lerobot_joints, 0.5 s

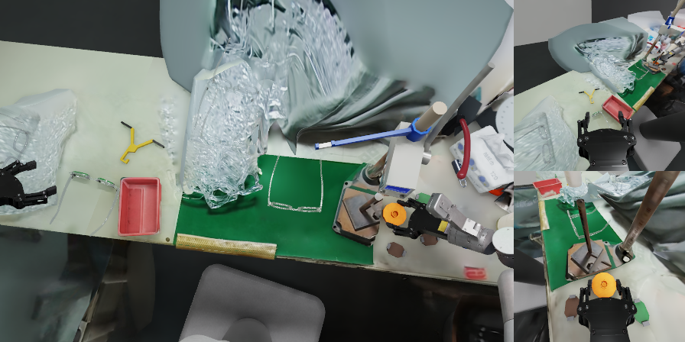R joints 43 51 -61 -57 34 -9 64, 465 -266 35, 18 74 -64, 97 -23 1, 59. L joints 77 48 -83 -101 -51 26 -69, 261 509 258, 69 -43 -58, -47 -88 10, 70. Camera 195 28 1003, 27 8 -96, 30 -96 0
{"right_j1.pos": 43.2, "right_j2.pos": 51.1, "right_j3.pos": -61.3, "right_j4.pos": -56.6, "right_j5.pos": 33.7, "right_j6.pos": -9.4, "right_j7.pos": 63.8, "right_grip.pos": 85, "left_j1.pos": 76.8, "left_j2.pos": 47.8, "left_j3.pos": -82.9, "left_j4.pos": -100.9, "left_j5.pos": -50.6, "left_j6.pos": 25.7, "left_j7.pos": -69.5, "left_grip.pos": 100}

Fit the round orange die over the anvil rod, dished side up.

{"right_j1.pos": 40.1, "right_j2.pos": 61.7, "right_j3.pos": -60.2, "right_j4.pos": -71.1, "right_j5.pos": 25.5, "right_j6.pos": -26.0, "right_j7.pos": 56.1, "right_grip.pos": 69, "left_j1.pos": 68.0, "left_j2.pos": 47.6, "left_j3.pos": -68.0, "left_j4.pos": -115.0, "left_j5.pos": -65.7, "left_j6.pos": 43.0, "left_j7.pos": -56.2, "left_grip.pos": 100}
